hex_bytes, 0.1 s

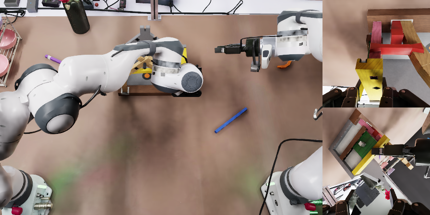R 254 897 731, -94 31 17, -34 -65 -68, 61. L 114 990 698, 1 74 67, -100 2 0, 33. Camera 1147, 1 89 45, 100 -1 0

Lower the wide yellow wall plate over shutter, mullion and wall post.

7FC8047FE8008008004F77FB7FA7EB7F37F77FBFFF
